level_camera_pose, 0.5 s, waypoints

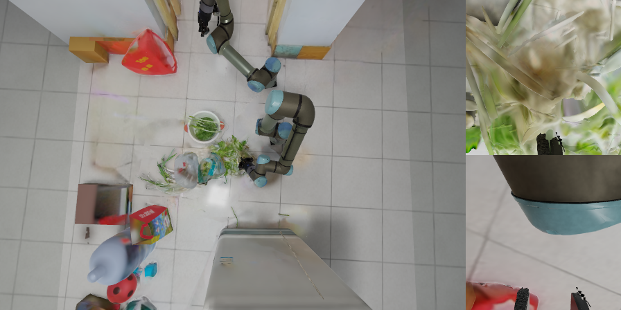R -208 1110 891, -32 94 -12, 37 1 -93, 32. L 67 1359 68, -36 80 49, -81 0 -59, 3. Camera 1446, 0 100 7, 100 0 0
R448777473468594488537501407032 L517840267464580549419500441003

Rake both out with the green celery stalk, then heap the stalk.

L517845267464580549419500441000
